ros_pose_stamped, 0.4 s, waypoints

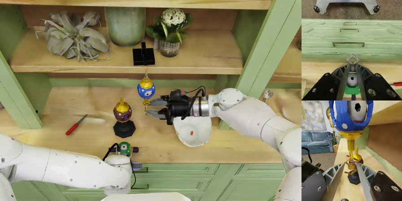R 554 -25 205, 18 95 -26, 98 -19 0, 34. L 427 80 13, 52 1 -86, -1 100 0, 14. Camera 2 2 909, 65 -4 -76, -3 -100 2
right_pose: {position: {x: 0.5542, y: -0.0251, z: 0.2051}, orientation: {x: -0.611, y: -0.507, z: -0.468, w: 0.388}}
right_gripper: {position: 0.0337}
left_pose: {position: {x: 0.4266, y: 0.0797, z: 0.0130}, orientation: {x: -0.006, y: 0.963, z: 0.002, w: 0.268}}
left_gripper: {position: 0.0138}

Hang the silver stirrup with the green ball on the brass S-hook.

right_pose: {position: {x: 0.5500, y: -0.0547, z: 0.2119}, orientation: {x: -0.611, y: -0.507, z: -0.468, w: 0.388}}
right_gripper: {position: 0.0476}
left_pose: {position: {x: 0.4402, y: 0.0743, z: 0.0433}, orientation: {x: -0.118, y: 0.973, z: -0.001, w: 0.200}}
left_gripper: {position: 0.0000}
